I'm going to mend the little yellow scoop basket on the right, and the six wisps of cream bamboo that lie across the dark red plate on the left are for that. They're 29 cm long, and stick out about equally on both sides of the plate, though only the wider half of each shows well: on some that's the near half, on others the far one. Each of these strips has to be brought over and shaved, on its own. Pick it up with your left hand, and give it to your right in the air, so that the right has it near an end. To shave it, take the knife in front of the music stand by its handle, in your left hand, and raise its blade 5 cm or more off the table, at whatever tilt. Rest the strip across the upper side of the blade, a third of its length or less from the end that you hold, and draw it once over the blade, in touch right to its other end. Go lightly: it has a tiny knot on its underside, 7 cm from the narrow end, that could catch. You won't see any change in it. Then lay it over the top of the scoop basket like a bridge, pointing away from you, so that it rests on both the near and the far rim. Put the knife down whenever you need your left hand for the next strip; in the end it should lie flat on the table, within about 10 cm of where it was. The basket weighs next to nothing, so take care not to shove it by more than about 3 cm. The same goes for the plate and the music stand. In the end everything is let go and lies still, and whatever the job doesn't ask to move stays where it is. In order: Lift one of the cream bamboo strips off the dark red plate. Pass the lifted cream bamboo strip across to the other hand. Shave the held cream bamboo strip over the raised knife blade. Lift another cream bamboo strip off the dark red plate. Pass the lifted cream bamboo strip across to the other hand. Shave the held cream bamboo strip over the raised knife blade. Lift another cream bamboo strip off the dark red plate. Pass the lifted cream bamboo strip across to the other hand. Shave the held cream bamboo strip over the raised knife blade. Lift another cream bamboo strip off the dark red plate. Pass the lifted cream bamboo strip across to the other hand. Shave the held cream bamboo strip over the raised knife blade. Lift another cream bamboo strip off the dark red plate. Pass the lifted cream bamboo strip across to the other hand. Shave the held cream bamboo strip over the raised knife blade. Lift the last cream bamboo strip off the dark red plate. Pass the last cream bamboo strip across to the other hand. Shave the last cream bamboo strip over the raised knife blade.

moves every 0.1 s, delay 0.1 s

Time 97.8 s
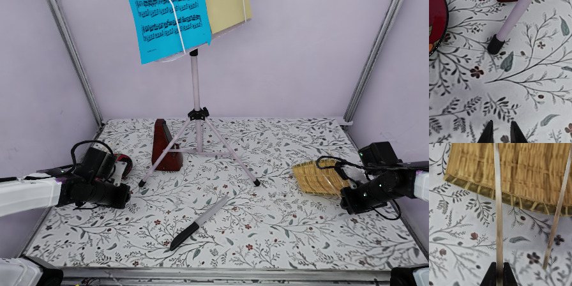C541 R585652352490592537598503520004 L421654364515585551597497477017

R510502508500509498496 L472500509494495502500
R511502509500509499496 L471499511494495501500
R512503509499510499496 L466499514494493501500
R511503508500509498496 L470499511495494501500
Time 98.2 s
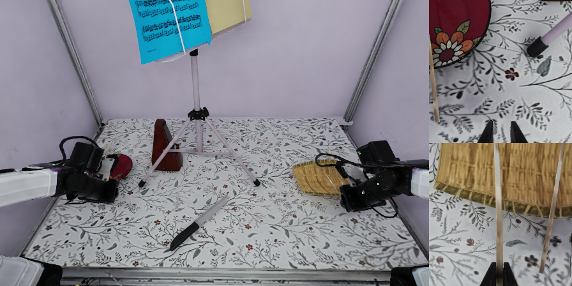C541 R586653355492593537599503513004 L408655369507587548599498489017

R510503507500508498496 L476499508495496501500
R509502506500507498496 L481499506495497501500
R509502506500507498496 L481499506495497500500
R509502505500507498496 L483499505495497500500
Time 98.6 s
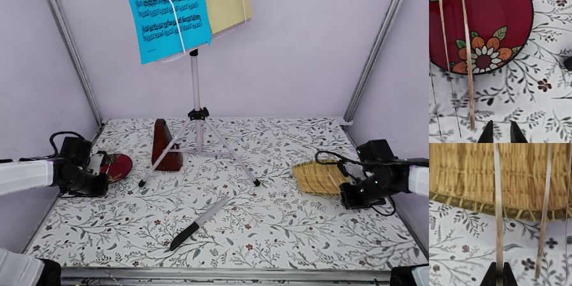C541 R587653356494593537600503508004 L401655373503588547600500495017

R509501505500506498496 L487499503496498500500
R509501504500506498496 L490499502496498500500
R509501504499505498496 L492499501496498500500
R508502503499505498496 L492499501496498499500
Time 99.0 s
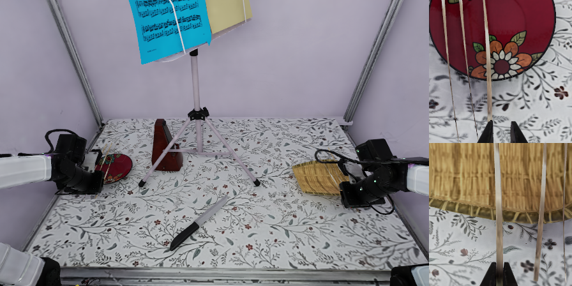C541 R588653357495593538600503505004 L397655374501589546600500498017

R508502503499505498496 L491498501497498499500
R508502502500505498496 L491499501497498499500
R508502502500504498496 L494499500497499499500
R508501502500503498496 L498498500497500499500
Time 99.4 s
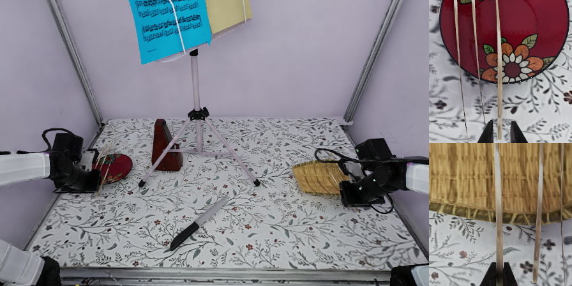C541 R588654357496593537600503503004 L394655375499589545600500501017

R507501501500503498496 L500498499497501499500
R507502501499503498496 L500497499
R507502501499503498496 L500498498497501499500
R506502501499502498496 L500499497497500499500
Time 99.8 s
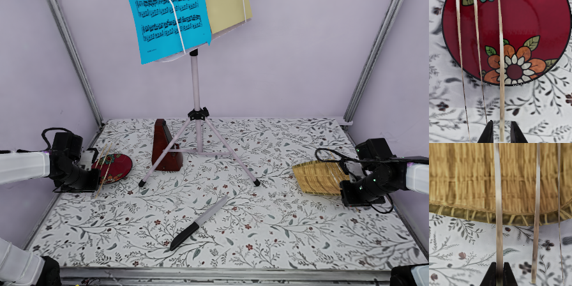C541 R588654358497593537600503502004 L394655376500589545600500501017

R504500501 L500499497
R502499501 L501500497
L501500498
hold
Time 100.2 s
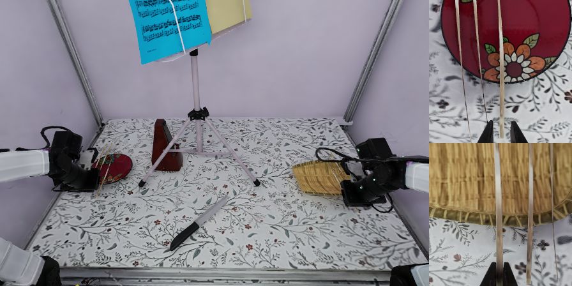C541 R590654358499593537600501501004 L394655375500590543600500500017

hold
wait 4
R501507499 L500506504
R501512499499500499496 L500511506
R502515500500501498496 L500514508
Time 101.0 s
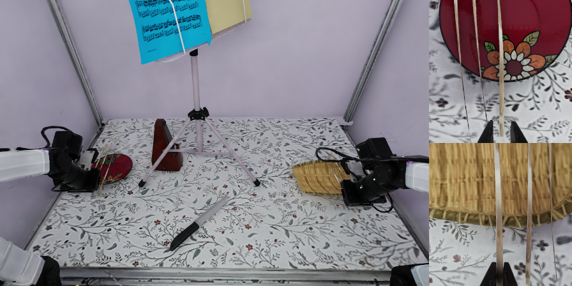C541 R590654358499593537600501500004 L394656375500591542600500500017

R502517498 L500512509
R502516496 L500509508
R501517493498500498496 L500508507
R501517494 L501509506
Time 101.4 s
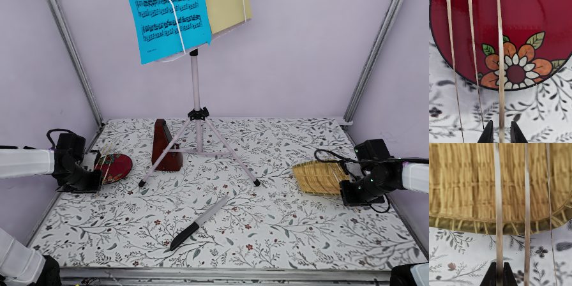C541 R591656360500592538600500500004 L394659377500591541600499500017

R501518493497500498496 L501511505
R500516492 L501509503
R500515491 L500507502
R499513492 L500506501
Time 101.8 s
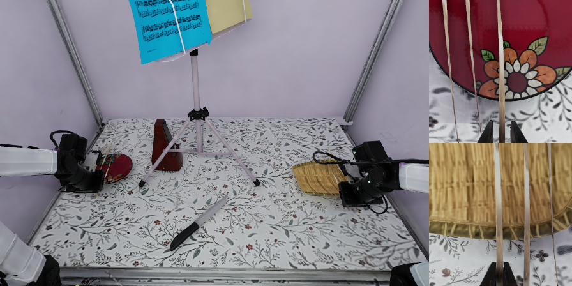C541 R591658360502593538600498499004 L394661379500591542600499500017

R499513491 L501506500
R499512491 L501506499
R499511490 L501505498
R499511490 L500505498
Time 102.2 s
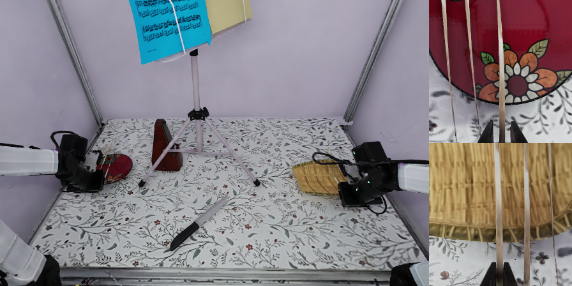C541 R591659361502592538600498499004 L394661380500591542600499500017

R499511490 L500505497
R499509491 L501505497
R499505495 L501505496
R499502499 L500505496
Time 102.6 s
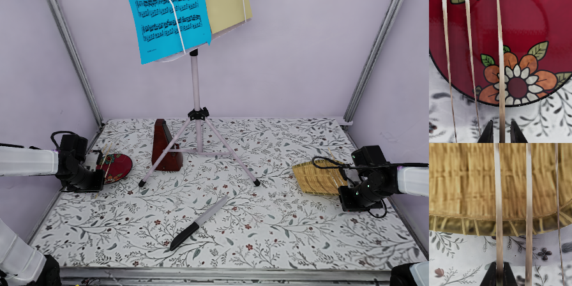C541 R592661358502593536600498499004 L394661380500590543600499500017

L500502497
L500500499
hold
hold
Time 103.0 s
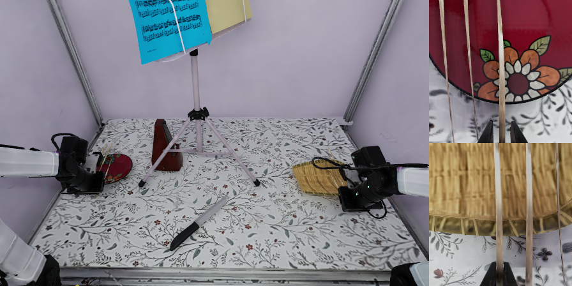C541 R591661358502593536600498499004 L394662379500590543600499501017

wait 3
R500500499500500500514 L500500500500501500484
R500500499500500500509 L500500500500501500484
R500500499500500500507 L500500500500501500493
hold
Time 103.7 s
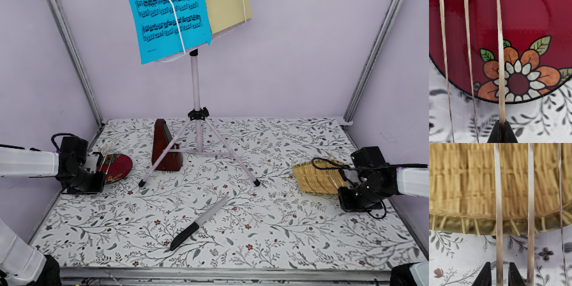C541 R591662358502593536600498499014 L394662379500590543600499501004

hold
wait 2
R496481493501494501500 L501483491500502500497
R492463486502488501500 L502467483500503500497
R483460486502484502500 L504463469500507500497
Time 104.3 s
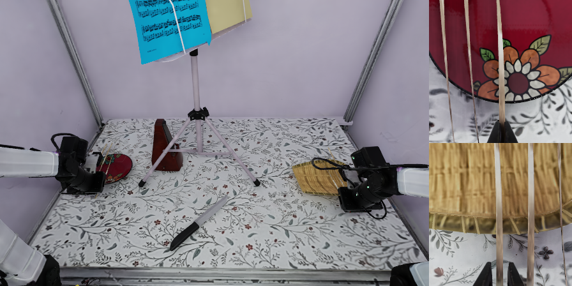C541 R591660357502593536600498500013 L394661378501591543600499501004

R475464491502481503500 L507467460500510500497
R468475495500479503500 L509479452498513500497
R474486495498483503500 L508496456494511500497
R474485496499484503500 L508498456493512500497
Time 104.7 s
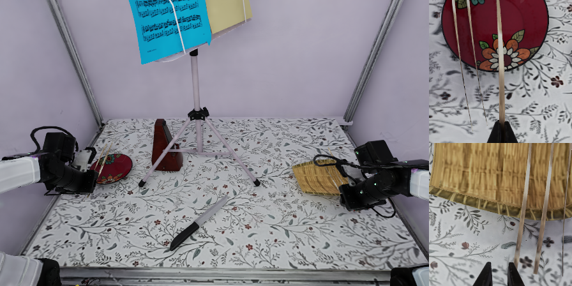C541 R585652354496592539599498515013 L396650369504588548600500492004

R472482500501484504500 L509496456494513500497
R467479502502481504500 L509493450495514500497
R472480503503484504500 L508493458496512500497
R473481502503484504522 L508494457496512500497
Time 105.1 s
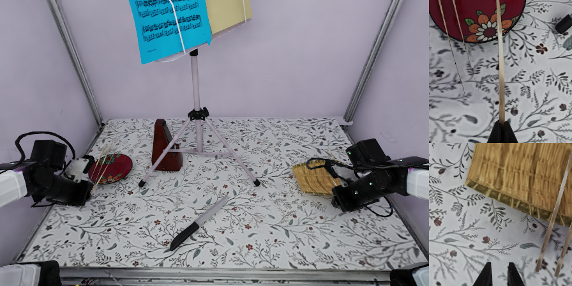C541 R578650353489592537596499529013 L398647358508588546598501482004

R472482501502484504522 L510497454494513500497
R467480501502482505515 L511496448494514500497
R472481503502485505500 L509496456494512499497
R468481502502482505500 L515496458494516499497
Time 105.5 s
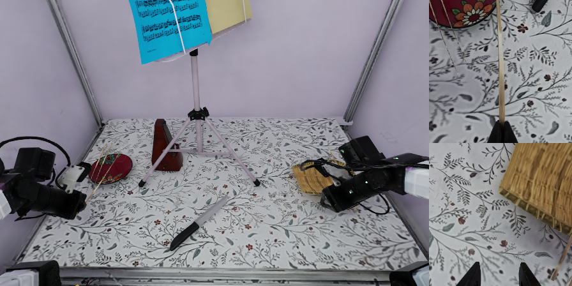C541 R570647353481591537590501544034 L400642346513587547595503470004

R463481500502479504500 L520496457493520499497
R464481500502480504500 L521496463493519499497
R460478500502478505500 L528493470494522500497
R459477499502476505500 L533489479496525500497
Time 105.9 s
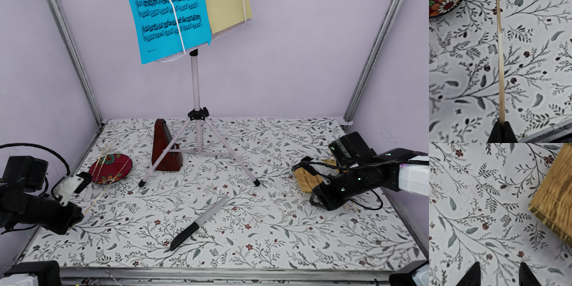C541 R562644353474590535582501557034 L404641337518589542591502457004

R466481499501480505500 L527489487497520499497
R462479497502478505500 L527486494498520499497
R460479496502476505500 L529486498499521499497
R466480497502480505500 L525487499499518499497
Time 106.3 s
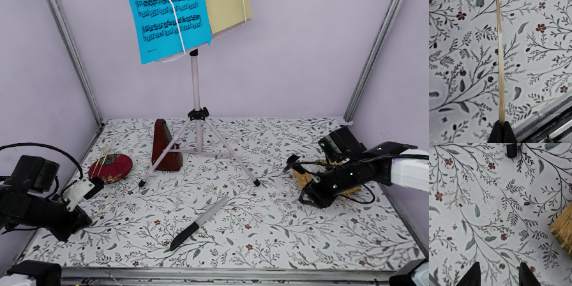C541 R553641352466589531571502571034 L412640333526590535579501439004

R461478496502477506500 L529485501500520499497
R461478495501476506500 L532483503501521499497
R453474494502472506500 L540480505502526499497
R449472492502469507500 L544480506502528498497
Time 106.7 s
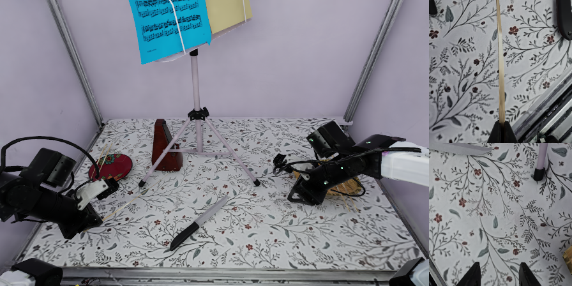C541 R543637352459588525555502583034 L420638332532591526565500424004

R450473490502468507500 L542480507503527497497
R451473489502468507500 L542479506503527497497
R451474488502468506500 L539480505503526497497
R451474487502468506500 L537481505503525497497
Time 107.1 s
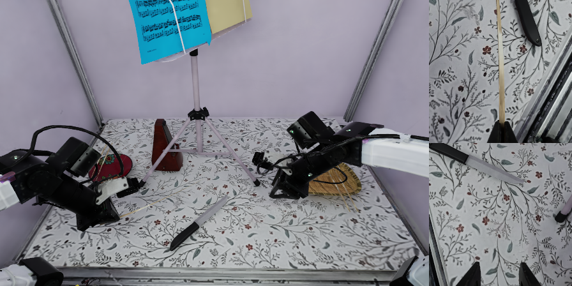C541 R527631350449585513527501596034 L433635334537592514539498408004

R452473487501468506500 L532482504503522496497
R454474486501468507500 L530483503502520496497
R456475485500468506500 L526485501502517496497
R460477484500469506500 L522486501502514497497
